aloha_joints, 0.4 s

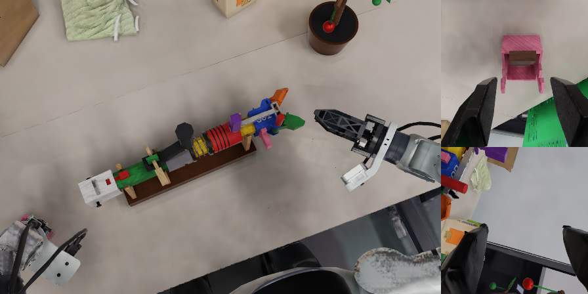R joints -53 -111 84 -22 -29 -16 -44, 274 -177 214, 71 70 -9, -17 29 94, 64. L joints -100 93 -121 12 26 -41 -39, 262 338 91, 25 19 -95, -61 79 0, 44. Camera 66 65 940, 28 -10 -96, -33 -94 0
[-1.747, 1.626, -2.109, 0.216, 0.450, -0.709, -0.686, 0.56, -0.924, -1.936, 1.464, -0.381, -0.510, -0.275, -0.765, 0.80]

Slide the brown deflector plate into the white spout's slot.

[-1.734, 1.628, -2.115, 0.211, 0.451, -0.705, -0.683, 0.55, -0.924, -1.936, 1.465, -0.379, -0.510, -0.276, -0.765, 0.81]
